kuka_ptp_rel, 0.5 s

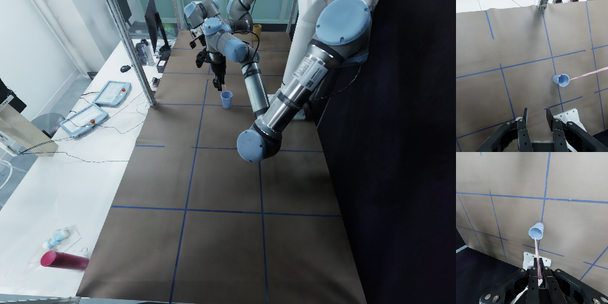R joints 52 -33 88 -128 154 31, 488 -63 316, -45 26 -85, 3 -95 -31, 8. L joints -57 -126 -124 -55 -135 -33, 444 244 363, -5 -14 -99, -24 -96 15, 44. Camera 373 1119 1013, 2 -57 -82, -100 -3 -1

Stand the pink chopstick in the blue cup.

R: PTP_REL {A1 -1.65, A2 -1.64, A3 -1.37, A4 6.09, A5 -0.54, A6 3.47}
R: GRIP(0.1)
L: GRIP(44.7)
